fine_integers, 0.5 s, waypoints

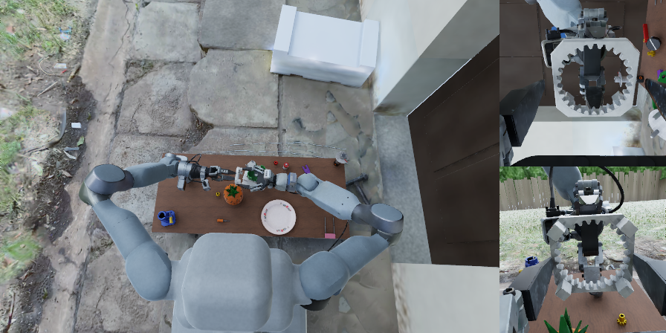R 393 23 396, 9 100 0, 100 -9 -1, 70. L 394 39 399, -9 -100 0, -1 0 -100, 85. Camera 70 -38 1529, 31 1 -95, 3 -100 0
39268,2274,39631,-12775,-11566,-12737,6979,39442,3856,39903,-965,-21698,21713,8546

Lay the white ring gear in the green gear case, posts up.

39268,2274,39631,-12768,-11570,-12736,5714,39884,8810,39825,-966,-21731,21684,8578
